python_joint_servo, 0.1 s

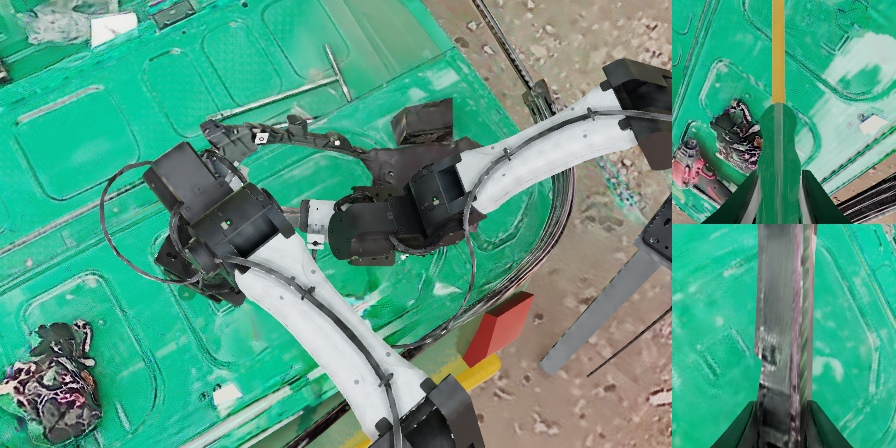R joints 56 128 99 -37 32 4, 363 64 69, 63 0 -78, 54 -72 44, 24. L joints -9 104 106 -72 -9 66, 407 274 224, 36 11 -93, -89 -26 -37, 20. Camera 68 428 1118, 26 -31 -91, -77 -64 0
right.servo_j([0.972, 2.227, 1.721, -0.640, 0.551, 0.075])
right.gripper.move(0.024)
left.servo_j([-0.150, 1.809, 1.852, -1.262, -0.159, 1.157])
left.gripper.move(0.020)

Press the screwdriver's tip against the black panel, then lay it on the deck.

right.servo_j([0.987, 2.250, 1.723, -0.647, 0.572, 0.074])
right.gripper.move(0.000)
left.servo_j([-0.149, 1.794, 1.863, -1.258, -0.133, 1.159])
left.gripper.move(0.000)
